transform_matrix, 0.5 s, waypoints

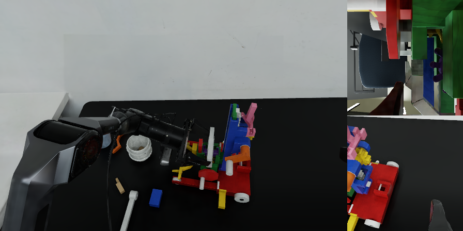R 223 -286 302, 76 3 -65, 4 -100 0, 39. L 374 -48 113, -18 -92 -35, 98 -20 1, 92. Camera 20 25 635, 68 3 -73, -1 -100 -4
right matrix: 0.649 0.041 0.759 0.223 0.023 -0.999 0.034 -0.286 0.760 -0.004 -0.650 0.302; gripper: 0.039
left matrix: 0.076 0.981 -0.181 0.374 0.337 -0.196 -0.921 -0.048 -0.938 0.009 -0.345 0.113; gripper: 0.092

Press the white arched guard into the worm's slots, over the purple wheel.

right matrix: 0.651 0.043 0.758 0.224 0.026 -0.999 0.034 -0.287 0.759 -0.002 -0.651 0.303
left matrix: 0.067 0.981 -0.183 0.374 0.358 -0.195 -0.913 -0.048 -0.931 -0.005 -0.364 0.097; gripper: 0.051
